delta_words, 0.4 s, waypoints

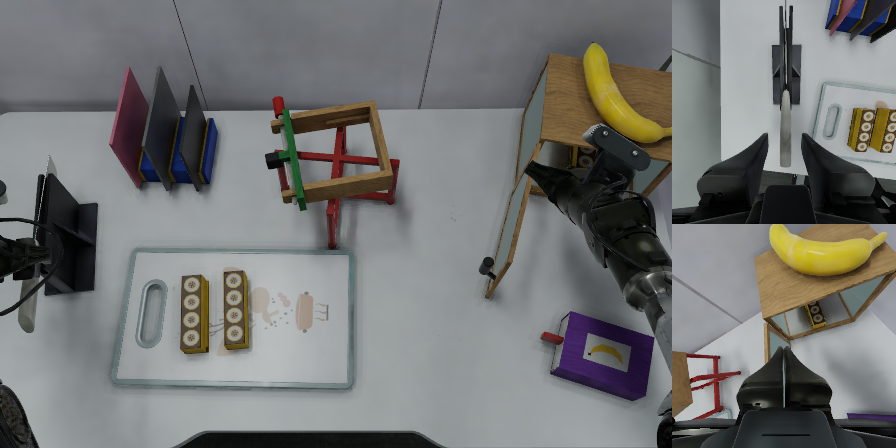R 304 808 430, 4 74 67, 87 30 -39, 0. L -444 819 302, -5 99 13, 99 4 10, 41. Camera 999, -1 91 41, 100 2 0

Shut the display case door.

R left 63 up 17 near 17 tipnear 9 cw 8 tipleft 1 close 1 L near 1 open 1
